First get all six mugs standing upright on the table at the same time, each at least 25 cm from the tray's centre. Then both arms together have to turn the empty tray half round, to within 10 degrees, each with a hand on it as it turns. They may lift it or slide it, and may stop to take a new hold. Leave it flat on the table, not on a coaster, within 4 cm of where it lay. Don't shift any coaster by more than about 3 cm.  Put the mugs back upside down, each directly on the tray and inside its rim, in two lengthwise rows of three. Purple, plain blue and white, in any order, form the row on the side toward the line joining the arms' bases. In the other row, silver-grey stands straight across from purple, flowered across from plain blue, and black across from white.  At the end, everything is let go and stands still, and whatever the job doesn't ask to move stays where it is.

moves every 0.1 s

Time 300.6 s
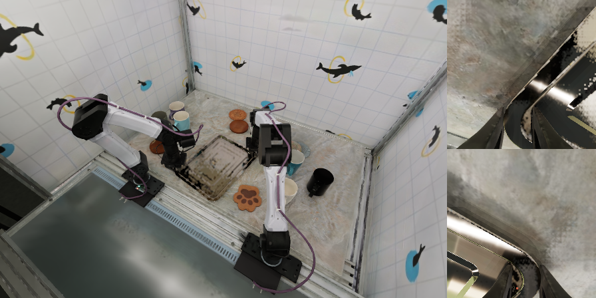C547 R538691414499600499600501495022 L446690389500600500600500495021

R501466501 L500468500
R501464499500502499490 L499467502500501500490
R501467497500503499490 L498470504500502500490
R503473491501507499490 L497477512500506500490
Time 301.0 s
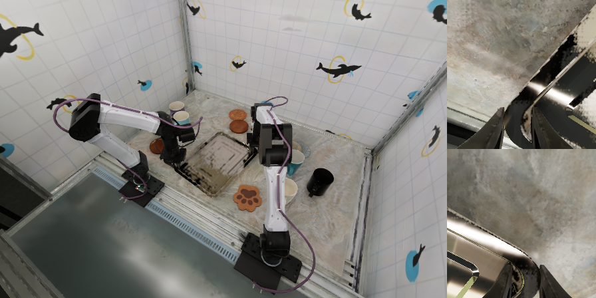C547 R538685414498600498600502494022 L446683389499600499600501493021

R504477487501510498490 L496481518500509499490
R506478480501515497490 L498486528501514498490
R509477476502519496490 L501489537502518498490
R510476473503524495490 L505490548503522497490
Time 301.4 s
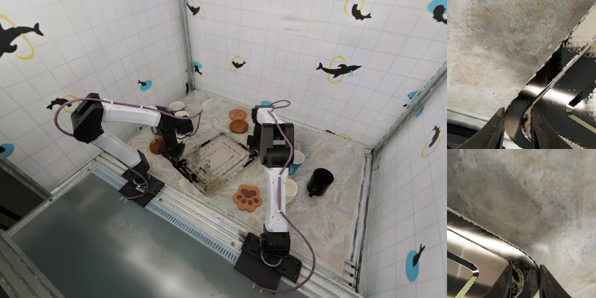C547 R538685408496600494598503481022 L443681396498600495598501479021

R509476471504526495490 L508491556504525497490
R506477470505528495490 L511492560505526496490
R503477471505529495490 L514493562506527496490
R499478472505529495490 L518493563506527496490
